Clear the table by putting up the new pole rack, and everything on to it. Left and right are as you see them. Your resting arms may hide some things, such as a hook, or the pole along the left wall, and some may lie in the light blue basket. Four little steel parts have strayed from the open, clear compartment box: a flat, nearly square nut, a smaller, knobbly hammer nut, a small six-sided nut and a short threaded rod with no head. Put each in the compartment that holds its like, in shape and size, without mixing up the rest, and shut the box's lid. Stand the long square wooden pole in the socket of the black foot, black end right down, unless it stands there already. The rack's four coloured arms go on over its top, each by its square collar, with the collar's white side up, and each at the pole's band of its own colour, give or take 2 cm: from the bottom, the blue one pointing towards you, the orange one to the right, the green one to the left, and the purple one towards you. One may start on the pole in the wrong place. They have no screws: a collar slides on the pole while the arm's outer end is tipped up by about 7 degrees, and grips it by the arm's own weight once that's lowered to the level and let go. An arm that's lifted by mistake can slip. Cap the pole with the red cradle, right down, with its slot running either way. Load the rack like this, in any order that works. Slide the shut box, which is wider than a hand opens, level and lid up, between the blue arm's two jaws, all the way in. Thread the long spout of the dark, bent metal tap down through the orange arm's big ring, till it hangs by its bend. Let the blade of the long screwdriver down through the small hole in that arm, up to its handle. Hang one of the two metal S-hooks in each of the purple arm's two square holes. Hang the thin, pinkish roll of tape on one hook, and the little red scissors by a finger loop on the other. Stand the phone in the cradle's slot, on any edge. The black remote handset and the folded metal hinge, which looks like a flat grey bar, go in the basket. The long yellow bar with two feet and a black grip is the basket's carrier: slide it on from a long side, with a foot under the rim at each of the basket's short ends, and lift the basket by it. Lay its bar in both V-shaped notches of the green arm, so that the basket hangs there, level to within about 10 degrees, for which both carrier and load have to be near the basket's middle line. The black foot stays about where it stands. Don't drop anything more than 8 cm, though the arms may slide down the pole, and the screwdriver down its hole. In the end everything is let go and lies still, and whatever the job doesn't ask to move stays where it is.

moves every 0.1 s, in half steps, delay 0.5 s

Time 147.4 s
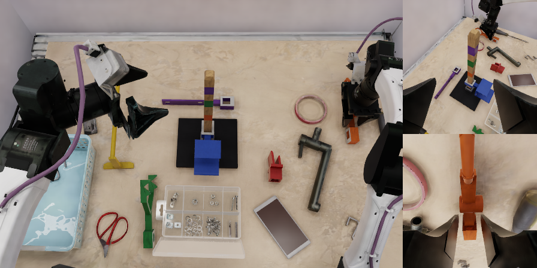C566 R603742365501599512600499500036 L477651339585518549550502413088

R500496500
hold
R500496500
hold
hold
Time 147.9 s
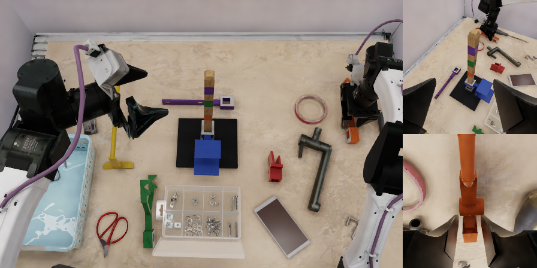C566 R603743365501599511600499499036 L477651339585518549550502413088

hold
R500496500500500500464
R500496500500500500464
R500496500500498500476
R500496500500500500485
R500496500500500500485
R500496500500500500485
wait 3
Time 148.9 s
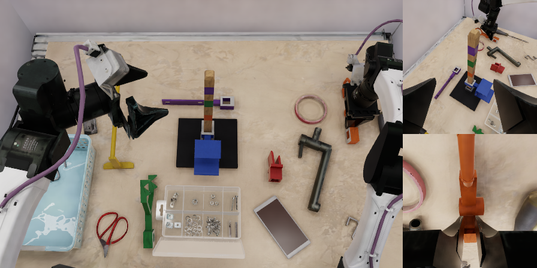C566 R603743365501599511600499499016 L477651339585518549550502413088

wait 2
R499484496496500501490
R499470489
R496440493499502498490
R492424491501504496490
R471388485516512490490
R452358479530518484490
R418332475549526481490
R394314485567532478490
R379322522584538485490
R378342553588542493490
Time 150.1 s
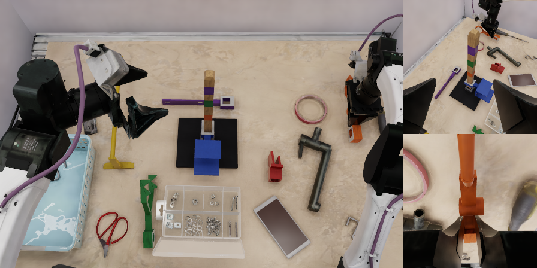C566 R603736364502600509600498497016 L477651339585518549550502413088

R379360570590546506490
R383370571587546516490
R384362553586544528490
R385340541589542537490
R389318523592540548490
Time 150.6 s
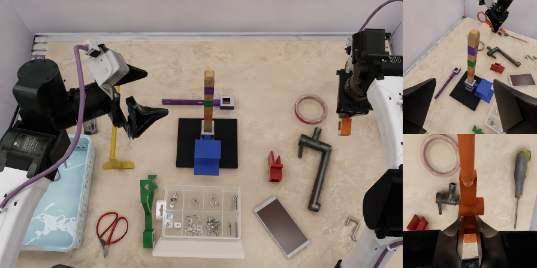C566 R582703358515590540598491483016 L477651339585518549550502413088

R393308510592538557490
R400306493587536566490
R406310480583532571490
R421324470574528574490
R434336463567524575490
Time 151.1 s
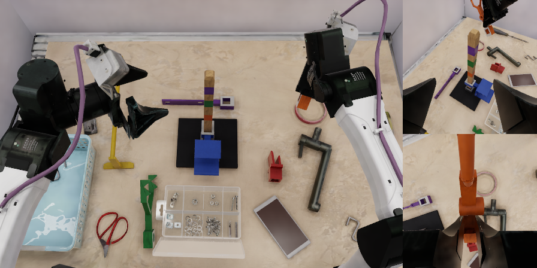C566 R556682365516567572593514466016 L477651339585518549550502413088

R450356466558520572490
R457374468551516567490
R463402476544512561490
R463424483540510556490
R466442488535508550490
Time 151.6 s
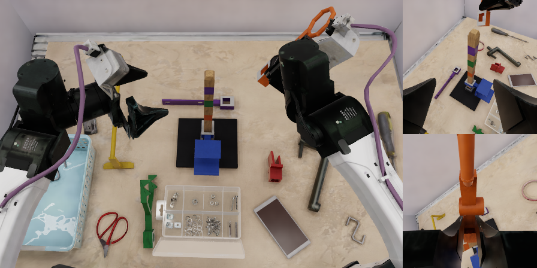C566 R536653358508537593575559470016 L477651339585518549550502413088

R465450492531506549490
R469456493530506547490
R471460491530504545490
R473466492529504542490
R473468492527504542490
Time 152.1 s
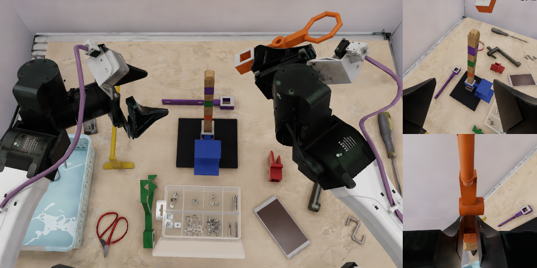C566 R527640353504519598552584482016 L477651339585518549550502413088

R473472494527504542490
R473480494525502541490
R475492494524502538490
R477496493522502538490
R480500492519500533490
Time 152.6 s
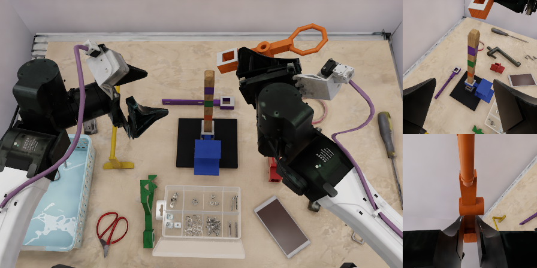C566 R520641352502511599536593489016 L477651339585518549550502413088

R480508490515500527490
R488500492513500520490
R493490494512500516490
R497482497511500514490
R499482498509500511490
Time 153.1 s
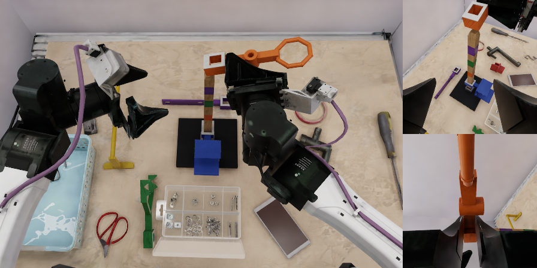C566 R514645351502504600522598496016 L477651339585518549550502413088

R499486498507500511490
R499488498508500509490
R499490498506500508490
R497492497505500506490
R499490498
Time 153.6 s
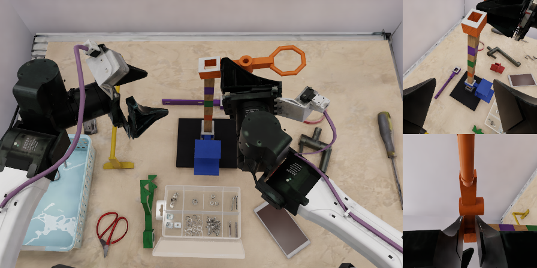C566 R513647350502502600516599498016 L477651339585518549550502413088

R499492498
hold
hold
hold
hold
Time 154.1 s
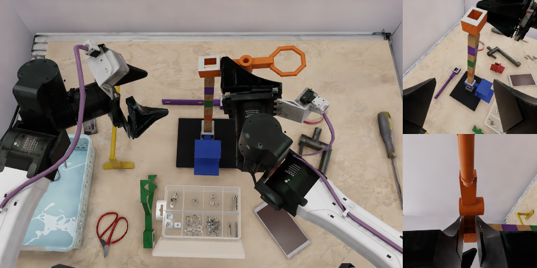C566 R512646350502499600513599501016 L477651339585518549550502413088

R500506500
R499512502
R499518502
R499524502
R499526502
R499526502
R499524502
R499524502
R499526502
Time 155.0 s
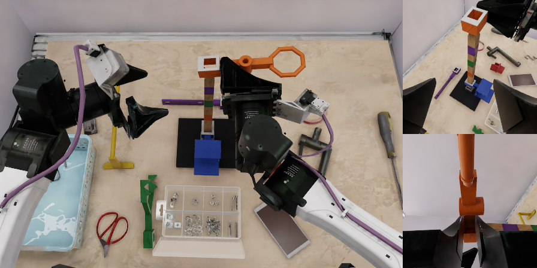C566 R512647350502499600513599501016 L477651339585518549550502413088

R499530504
R496536505496500499490
R496544507495502496490
R496546507495500496490
R493556508495500496490
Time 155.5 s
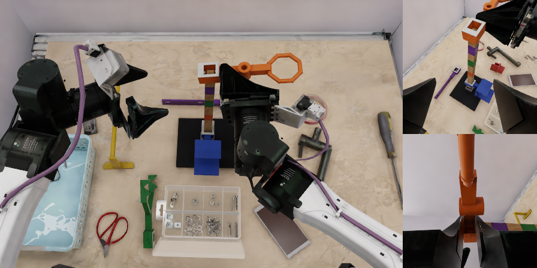C566 R512652350502498600512599501016 L477651339585518549550502413088

R493562508495500494490
R493564510495500494490
R493568510496500493490
R491568510494500492490
R491566510495500494490
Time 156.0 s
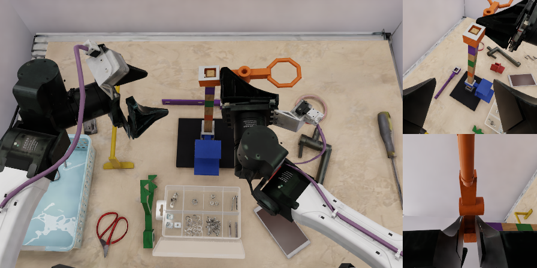C566 R513656350502498600510599502016 L477651339585518549550502413088

R493562510495500494490
R493560508
R493560508
R493560508
R493560510
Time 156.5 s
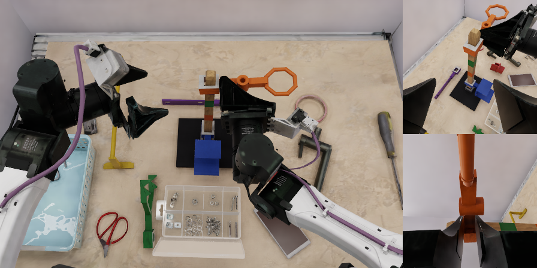C566 R512664350503499600511599501016 L477651339585518549550502413088

R493562508
R495560509
R495560509
R495560509
R493560508
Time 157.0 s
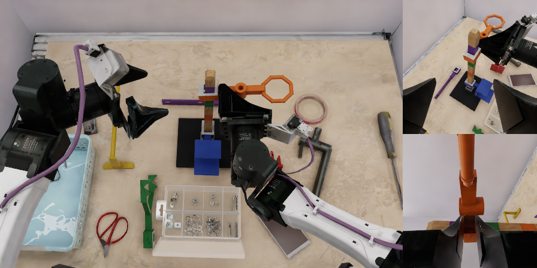C566 R512672350503499600511599500016 L477651339585518549550502413088

R493562508
R495562509
R496560507
R496560507495500496490
R496560505
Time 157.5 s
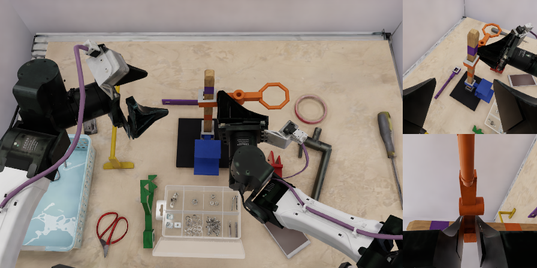C566 R512680351503499600511599500016 L477651339585518549550502413088

R498558506
R501560504495500494490
R501548504495500494490
R501534504495500494490
R501524504
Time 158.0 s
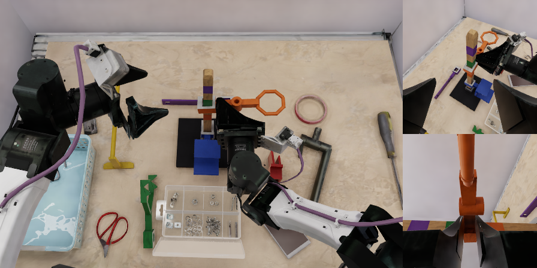C566 R511687351503500600510599500016 L477651339585518549550502413088

R501522504
R501522504
R501522504
R501522504
R499520502
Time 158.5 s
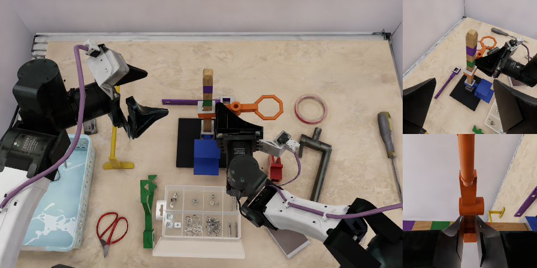C566 R511692351503500600511599499016 L477651339585518549550502413088

R498514501
R498506499
hold
hold
R500500500501500504490
R500500500502498509490
